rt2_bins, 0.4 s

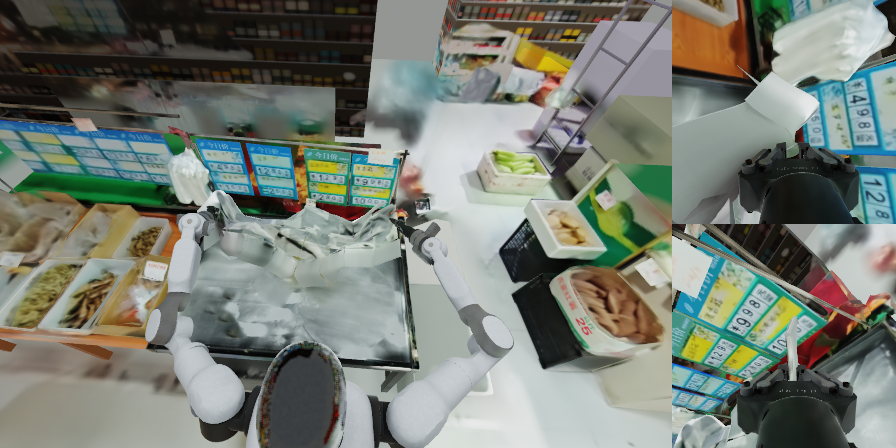R 794 -259 343, 80 45 -39, -3 -62 -79, 10. L 776 570 347, 78 17 -60, 62 -13 77, 18. Camera -54 -49 1323, 63 4 -77, 7 -100 1

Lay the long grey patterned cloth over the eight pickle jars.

0 128 128 113 130 127 129 255 127 128 112 130 129 127 255
